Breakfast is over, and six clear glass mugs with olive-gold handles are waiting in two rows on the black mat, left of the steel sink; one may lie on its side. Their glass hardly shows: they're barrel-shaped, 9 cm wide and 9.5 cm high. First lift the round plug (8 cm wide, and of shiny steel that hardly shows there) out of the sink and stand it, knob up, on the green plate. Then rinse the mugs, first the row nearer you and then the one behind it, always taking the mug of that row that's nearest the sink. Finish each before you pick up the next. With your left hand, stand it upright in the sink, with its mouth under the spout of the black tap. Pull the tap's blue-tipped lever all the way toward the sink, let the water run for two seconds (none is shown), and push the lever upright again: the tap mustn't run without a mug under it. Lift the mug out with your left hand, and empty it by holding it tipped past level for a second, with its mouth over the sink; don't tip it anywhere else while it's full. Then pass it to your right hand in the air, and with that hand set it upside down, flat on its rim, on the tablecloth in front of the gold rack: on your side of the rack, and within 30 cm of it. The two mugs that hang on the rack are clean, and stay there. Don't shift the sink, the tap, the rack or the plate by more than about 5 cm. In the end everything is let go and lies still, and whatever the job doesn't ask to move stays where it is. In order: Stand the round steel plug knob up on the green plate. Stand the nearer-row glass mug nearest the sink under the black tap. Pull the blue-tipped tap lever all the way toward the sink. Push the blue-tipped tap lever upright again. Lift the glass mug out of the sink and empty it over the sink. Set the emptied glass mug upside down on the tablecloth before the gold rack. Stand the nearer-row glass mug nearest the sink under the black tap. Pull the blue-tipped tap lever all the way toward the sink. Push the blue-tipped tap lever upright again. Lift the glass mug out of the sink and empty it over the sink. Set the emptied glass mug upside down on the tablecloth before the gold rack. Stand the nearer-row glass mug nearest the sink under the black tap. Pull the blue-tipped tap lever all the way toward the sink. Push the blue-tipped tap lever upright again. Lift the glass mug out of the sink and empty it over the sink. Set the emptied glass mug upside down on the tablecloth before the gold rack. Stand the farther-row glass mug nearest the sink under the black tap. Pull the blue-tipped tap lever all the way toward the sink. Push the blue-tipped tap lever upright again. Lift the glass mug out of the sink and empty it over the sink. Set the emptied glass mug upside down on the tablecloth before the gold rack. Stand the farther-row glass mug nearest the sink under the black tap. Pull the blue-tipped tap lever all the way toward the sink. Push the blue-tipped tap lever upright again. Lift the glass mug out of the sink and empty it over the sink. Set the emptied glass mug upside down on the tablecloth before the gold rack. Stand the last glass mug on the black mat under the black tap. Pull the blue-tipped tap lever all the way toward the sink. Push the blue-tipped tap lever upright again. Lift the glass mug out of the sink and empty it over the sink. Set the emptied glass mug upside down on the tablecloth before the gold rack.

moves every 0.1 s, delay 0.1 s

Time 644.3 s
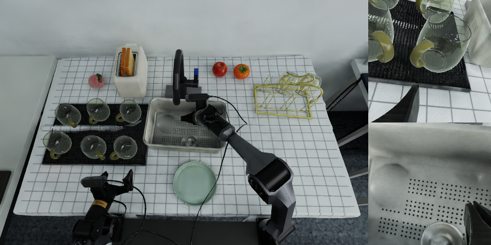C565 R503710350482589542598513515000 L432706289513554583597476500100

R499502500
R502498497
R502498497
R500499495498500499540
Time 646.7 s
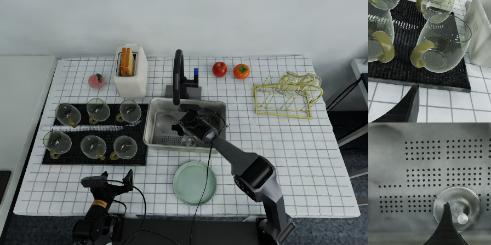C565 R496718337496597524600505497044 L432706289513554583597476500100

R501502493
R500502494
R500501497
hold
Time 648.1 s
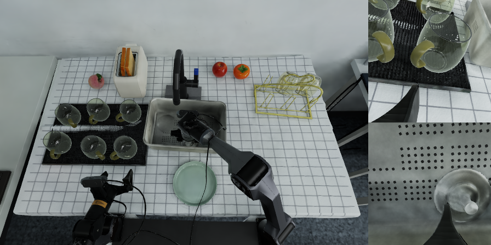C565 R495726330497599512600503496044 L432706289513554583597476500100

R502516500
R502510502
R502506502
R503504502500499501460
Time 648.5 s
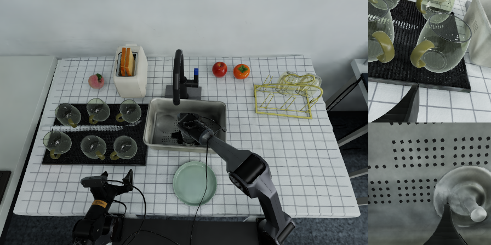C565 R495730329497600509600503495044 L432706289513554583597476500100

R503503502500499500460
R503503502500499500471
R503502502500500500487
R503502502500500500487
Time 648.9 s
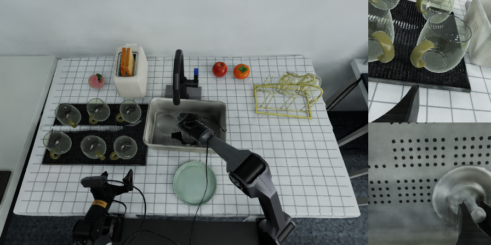C565 R495731329497600508600504496014 L432706289513554583597476500100

R503502502500500500487
R502500502 L500499501
R502498502 L500497501
R504488504502500501490 L500496502500501501500
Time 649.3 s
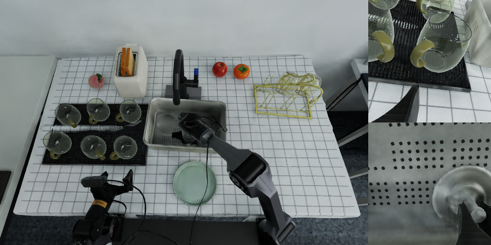C565 R496731330497600508600504496014 L432706289513554583597476500100

R507479507503500502490 L500496503500501502500
R511467510505499503490 L500497503499502503500
R514457512506499504490 L500496504499502503500
R514458510506499504490 L501495504499502503500
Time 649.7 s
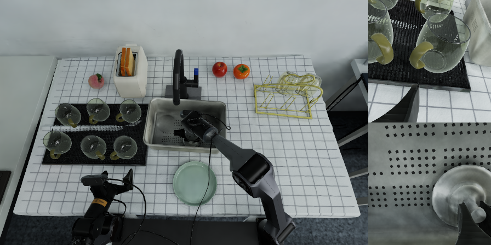C565 R499726332495599511600506496014 L432705290513555582597478499100

R517457508506498504490 L500495504499502503500
R519457505506498504490 L500495505499502503500
R521455504506497504490 L500496505498503504500
R515466502505498503490 L500496504499502503500
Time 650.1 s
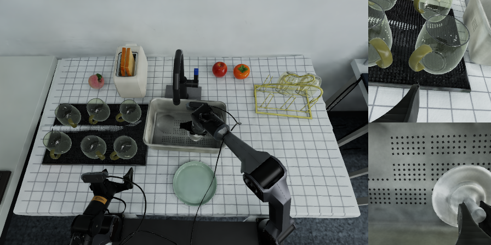C565 R504714336490598518599510498014 L433704291513558580598480498100

R513466494505497503490 L500496505499503504500
R513463487505496503490 L500495507498504505500
R511463487505496503490 L500495507498504505500
R506467478504495502490 L499494508498505505500
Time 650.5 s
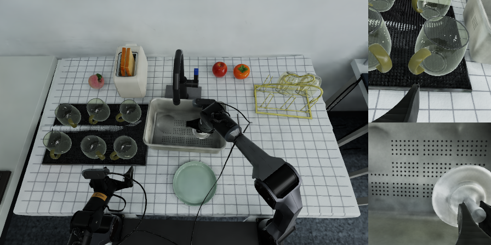C565 R509705334487597522599512502014 L433703292513561578599484496100

R502474467503494501490 L499495509498504505500
R501480465501494500490 L499496508498504503500
R496488462500493500490 L499497507498504503500
R493494460500494499490 L499498507497505503500
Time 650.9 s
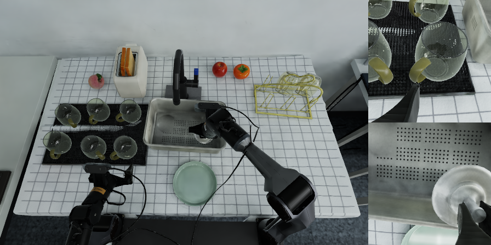C565 R511699325485596523599513508014 L433701295513563577599490492100

R491499456499494499490 L499499507496505503500
R493497470500497500490 L500499504497504502500
R493500474501497500490 L501499504498504501500
R491505472500497499490 L500500505497504501500
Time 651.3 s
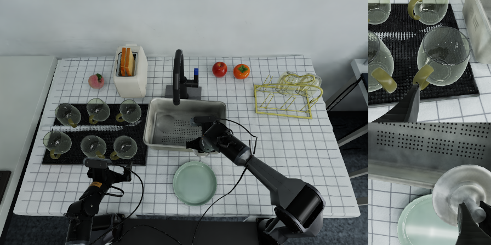C565 R508700313486597518598512514013 L432701297513566574599494488100

R490510465500496499490 L499500507497505503500
R491505475500497500490 L500500505498504502500
R491509478500497500490 L500500505497504501500
R490514477500496499490 L499500506497504501500
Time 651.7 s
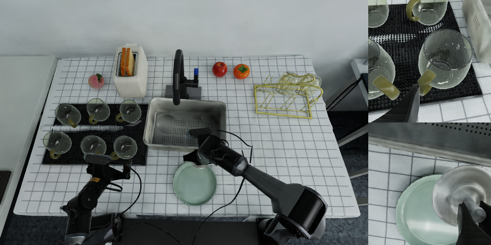C565 R506705303488598514598509518013 L431700300514568572599497484100

R490520472499496499490 L498500508497505502500
R492513480500497499490 L500500505498504501500
R492517483500497499490 L500500505498504501500
R491523483499497498490 L499500505497504501500
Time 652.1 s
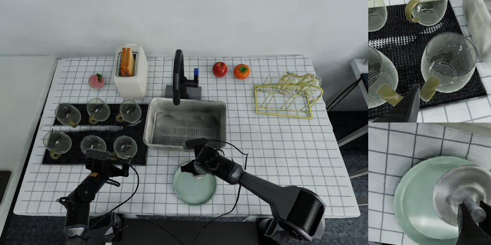C565 R504712295490599512597508522013 L430700302515570570598499480100

R491530480498496497490 L499500506497504501500
R493522486499497498490 L500500504498503500500
R494520489500497499490 L500501503499503500500
R494518492500498499490 L500501503499503500500
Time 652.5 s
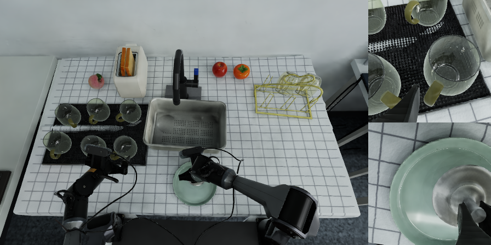C565 R502721289492599508597505525013 L429700304515572568597501477100

R494519492 L500501503
R495517493500498499490 L500500503499502499500
R496512494
R497509496500498499490 L501500501499502499500
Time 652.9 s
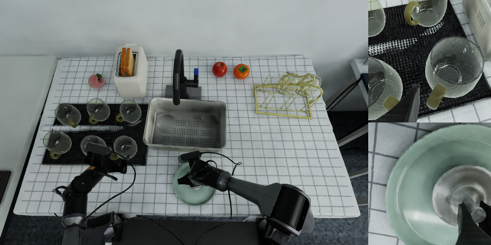C565 R501727287493600507596505527013 L428701305516573567597502474100

R497508497 L501500501
R497508497 L501500501
R497508497 L501500501499502499500
R497507497 L501500501
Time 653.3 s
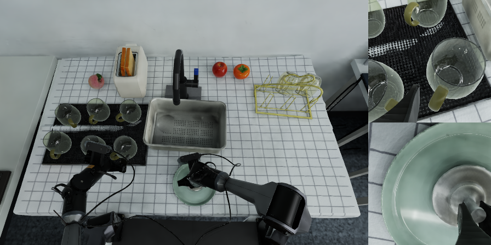C565 R501730286494600506596504528013 L428701306516573566596503473100

R497505498 L501500501
R497504499 L501500501499502499500
R497504499
R497504499 L502500500
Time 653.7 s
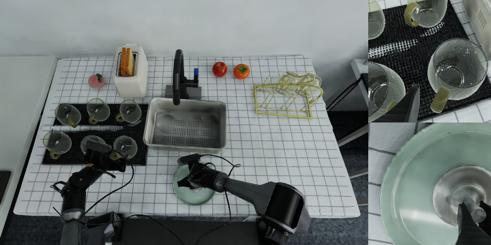C565 R501731286494600506596504528013 L428701307517574565596503472100

R497504499 L503500499
R498504499 L503500499
R498503499 L502500499
R498503499
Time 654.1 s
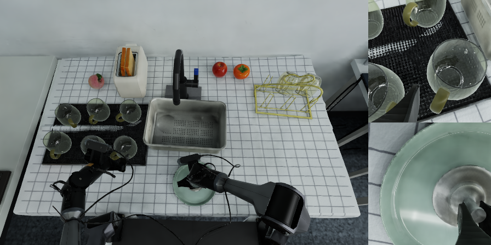C565 R501731286494600507596504528013 L428701307518574565596503471100

R498503499
R498503499
R498503499
R498503499
R498503499
R498503499
R498503499
R498503499
R498503499500499500527
R498503499500499500527
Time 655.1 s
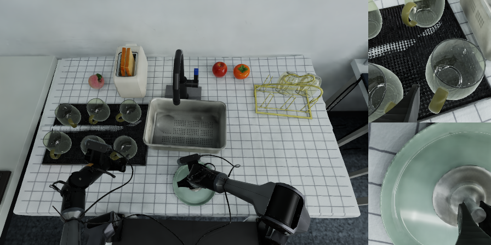C565 R501731286494600507596504528017 L428701307518574565596502471100

R499502499499500500520
R501497499
R502496500
R502496500
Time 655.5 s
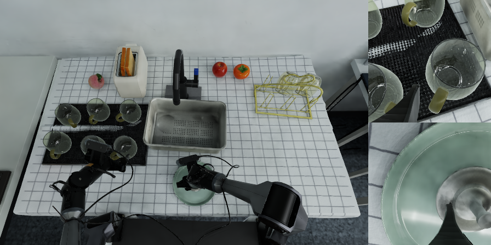C565 R500733286494600507596504529040 L428701307518574565596502471100

R501496499
R500495499 L501503504
R500493500 L502507507
R499487501 L504516517501499500500
R498481501 L506524524
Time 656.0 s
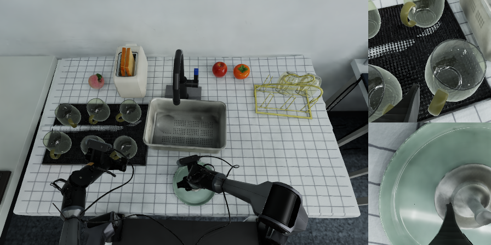C565 R501733285495600506596503528040 L429702308519574565596501470100

R498472502 L506529525500497500500
R498467502500501502500 L504530523
R499463502499503504500 L503526518
R500461503498505505500 L502522514
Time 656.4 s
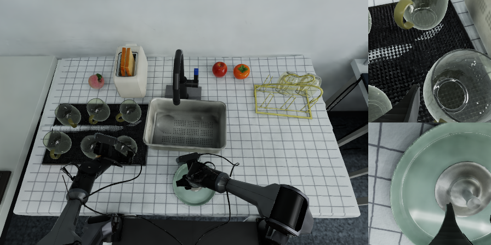C565 R500725285494600506596505527040 L431710317519574564596500472100

R501462506497508507500 L501517509
R502464508496510509500 L500514505
R501468510495512511500 L500510500
R501471512495513512500 L500507498
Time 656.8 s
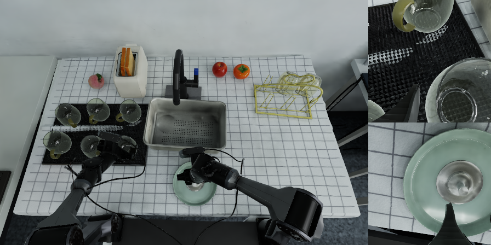C565 R500713287486599504598513518040 L432714321518573565596501473100

R500474515495514512500 L501506496498500501460
R500475517495514513500 L501506496498500501460
R500476519495514513500 L500506496498500501460
R500476520495514513500 L500505496498500501460
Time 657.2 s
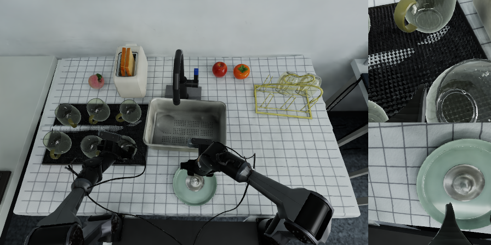C565 R501706292474596501596526500040 L432715321517573566596501473086

R500477521495514513500 L501503496499500501460
R501478522495515513500 L501501497
R501479524495515513500 L501496496
R501480525495514513500 L501492495500501500490
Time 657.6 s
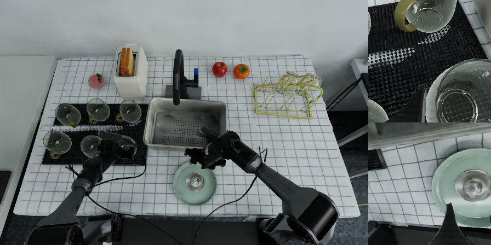C565 R502700299461592501590538481040 L432715321517574565597501474086

R501480526496514513500 L502482493502501500490
R501482527495514513500 L503473492504501499490
R501484528495514513500 L504463488506499498490
R501485529494514513500 L503457486507499498490
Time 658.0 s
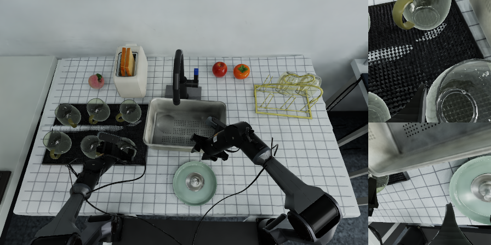C565 R503694307449586504579549464040 L432711318517574565596502473086

R502488530494514513500 L503454485508498499490
R502488531494514513500 L503453486508498500490
R502489532494513513500 L503452492509497501490
R502489534494513513500 L505452495510497501490
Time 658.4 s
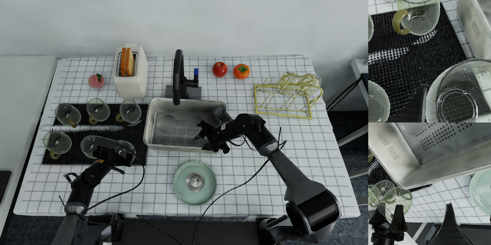C565 R504690316438578508564556448040 L434701311518572567596501473086

R502489534494513513500 L509453502511497501490
R503489535494514513500 L511454507511498500490
R503489536494514513500 L515455515512499499490
R504489536493514513500 L519456520512500498490
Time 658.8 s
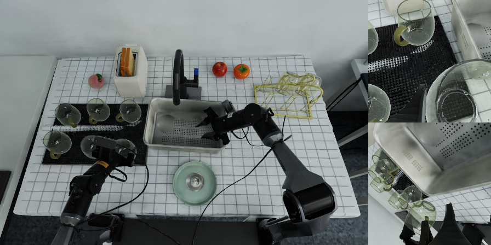C565 R506686327429569513547560435040 L438692310516569571597504474086

R504489537493514514500 L525460526512500497490
R505489538493515514500 L529463531512501497490
R505489538493514514500 L533469534512502496490
R505490537493514513500 L536472535512503495490
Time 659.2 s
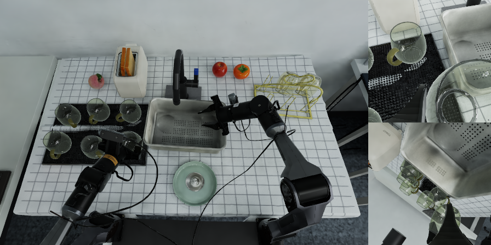C565 R507684339422559520527561425040 L446686315517565574596505473086

R504492528495511510500 L529474528511503495490
R504493527495510509500 L530477528510503495490
R505492530496511510500 L533481529509504496490
R505492529496510509500 L532482527509504495490
